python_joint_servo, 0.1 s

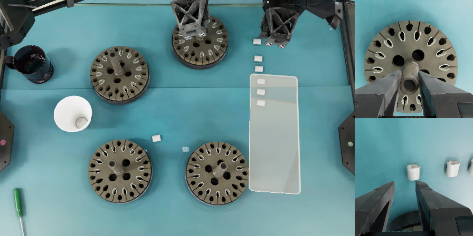R joints -51 13 25 9 47 129, 284 -210 44, 1 14 -99, -100 10 0, 21. L joints 31 35 -23 -15 57 37, 267 -60 112, 0 -42 -91, -100 -1 0, 16. Camera -157 6 797, 28 -1 -96, 0 -100 1
right.servo_j([-0.890, 0.219, 0.436, 0.150, 0.826, 2.245])
right.gripper.move(0.021)
left.servo_j([0.543, 0.616, -0.402, -0.267, 0.996, 0.639])
left.gripper.move(0.016)

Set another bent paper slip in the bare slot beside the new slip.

right.servo_j([-0.873, 0.221, 0.472, 0.165, 0.783, 2.235])
left.gripper.move(0.000)
